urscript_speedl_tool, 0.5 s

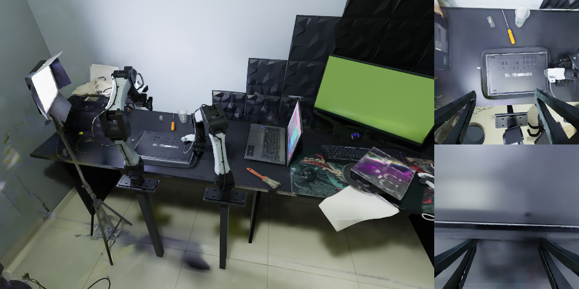R -98 939 1080, -2 100 4, 9 -4 100, 98. L -400 662 1109, 11 90 42, 98 -3 -18, 98. Camera 959, 0 64 77, 100 0 0

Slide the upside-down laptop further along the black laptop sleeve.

speedl(in_tool([0.122, 0.004, 0.013, 0.00, 0.02, 0.01]), a=5) # right
rq_move(0) # right
speedl(in_tool([0.000, 0.000, 0.000, 0.00, 0.00, 0.00]), a=5) # left
rq_move(0) # left
